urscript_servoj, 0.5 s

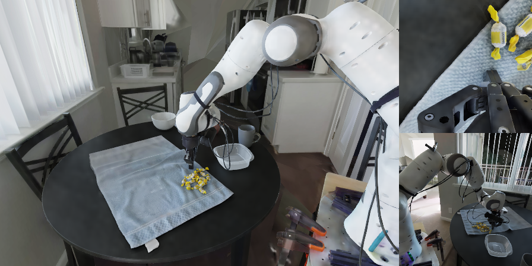R joints -1 48 -5 -98 9 145 -29, 655 -68 14, -1 1 -100, -31 95 1, 0. Camera 170 598 567, 50 -76 -42, -83 -55 0
servoj([-0.0157, 0.8445, -0.0923, -1.7064, 0.1556, 2.5384, -0.5039])
rq_move(255)

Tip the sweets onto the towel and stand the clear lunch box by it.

servoj([-0.0351, 0.8535, -0.0900, -1.7107, 0.1520, 2.5572, -0.5305])
